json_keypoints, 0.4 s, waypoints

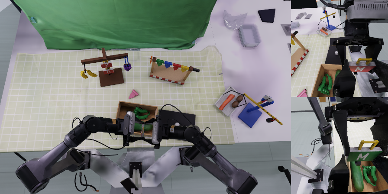R 111 -38 253, 12 86 -50, 99 -12 3, 63. L 110 -30 285, -8 -86 -51, -99 11 -3, 55. Camera 22 1 1045, 30 -7 -95, -4 -100 6
{"right": {"points": [97.5, -140.8, 312.6, 70.1, -32.9, 251.5, 152.5, -42.7, 253.6]}, "left": {"points": [120.6, 73.1, 345.4, 72.9, -25.5, 283.5, 147.8, -34.1, 285.6]}}

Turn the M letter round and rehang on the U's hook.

{"right": {"points": [92.2, -167.5, 320.9, 62.2, -57.2, 259.1, 160.3, -74.0, 261.8]}, "left": {"points": [120.6, 73.0, 345.4, 76.2, -25.7, 283.6, 143.0, -33.9, 285.4]}}
